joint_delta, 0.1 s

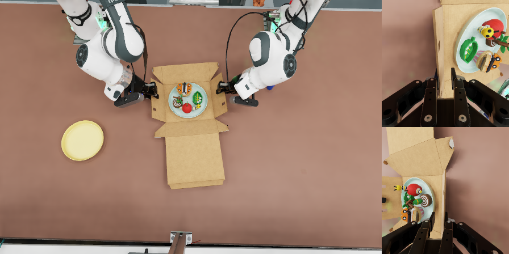R joints 74 23 -37 -131 77 142 -32, 415 -143 74, -3 48 -88, 9 -87 -48, 25. L joints -28 18 -8 -134 -59 146 13, 382 153 69, -17 -50 -85, 9 -87 49, 24. Camera 838 29 927, -32 -1 -95, -2 100 0

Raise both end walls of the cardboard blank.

R552505475522377515644498 L449491528523636495336499
